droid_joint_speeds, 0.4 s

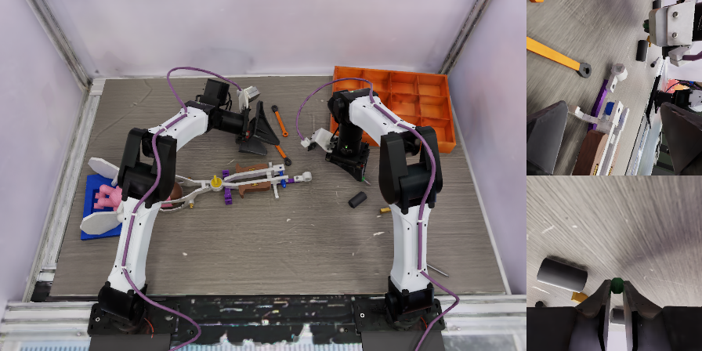R joints 13 127 99 -71 2 -51, 360 -255 33, -15 -6 -99, 89 -43 -11, 13. L joints -20 142 110 -23 62 -25, 439 -16 69, -4 -92 -38, -24 -36 90, 89. Camera -162 -9 962, 49 1 -87, -1 -100 -2

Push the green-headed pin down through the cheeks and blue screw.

[0.05, -0.06, 0.01, 0.15, -0.58, -0.20, 1.00, 0.00, 0.00, 0.00, 0.00, 0.00, 0.00, 0.00]
